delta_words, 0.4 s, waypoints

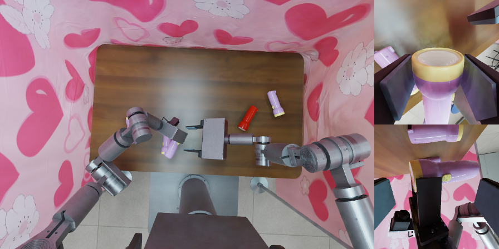R 8 907 -15, -90 44 0, -8 -16 -98, 82. L -39 930 3, 41 88 -22, 78 -47 -41, 45. Camera 1068, 0 100 5, 100 0 0

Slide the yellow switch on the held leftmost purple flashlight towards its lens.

R left 8 down 8 away 1 tipaway 1 cw 1 L tipaway 0 close 11
